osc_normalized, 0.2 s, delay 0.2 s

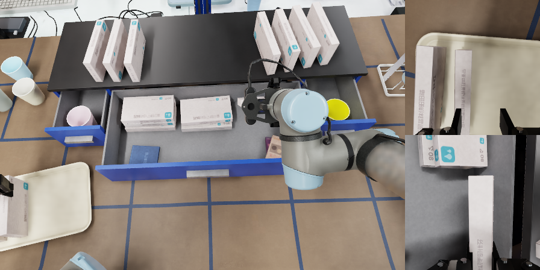R 583 -192 136, 57 0 -82, 82 0 57, 20. L 332 551 133, 0 -1 -100, 28 -96 1, 44. Camera 177 -20 808, 41 4 -91, -2 -100 -5

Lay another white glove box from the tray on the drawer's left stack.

[0.003, 0.000, -0.017, 0.000, 0.000, 0.000, 0.79, -0.009, 0.016, -0.005, 0.000, 0.000, 0.000, 0.00]
